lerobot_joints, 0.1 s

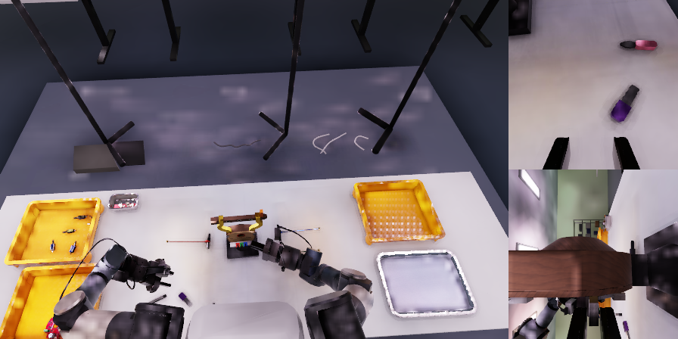R joints -42 -35 59 -55 172 53 -153, 362 -31 112, 40 92 0, 0 0 -100, 8. L joints -26 69 -32 -72 -58 -70 29, 247 307 79, -11 -70 -71, -99 15 1, 33. Camera -98 -22 1317, 57 -2 -82, -5 -100 -1
{"right_j1.pos": -42.2, "right_j2.pos": -35.2, "right_j3.pos": 58.8, "right_j4.pos": -55.3, "right_j5.pos": 172.2, "right_j6.pos": 53.3, "right_j7.pos": -152.6, "right_grip.pos": 17, "left_j1.pos": -25.7, "left_j2.pos": 69.2, "left_j3.pos": -32.4, "left_j4.pos": -71.9, "left_j5.pos": -58.0, "left_j6.pos": -70.1, "left_j7.pos": 28.7, "left_grip.pos": 72}

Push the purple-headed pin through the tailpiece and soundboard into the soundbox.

{"right_j1.pos": -42.2, "right_j2.pos": -35.2, "right_j3.pos": 58.8, "right_j4.pos": -55.3, "right_j5.pos": 172.2, "right_j6.pos": 53.3, "right_j7.pos": -152.6, "right_grip.pos": 0, "left_j1.pos": -37.6, "left_j2.pos": 64.2, "left_j3.pos": -38.1, "left_j4.pos": -59.6, "left_j5.pos": -64.2, "left_j6.pos": -82.6, "left_j7.pos": 39.3, "left_grip.pos": 75}
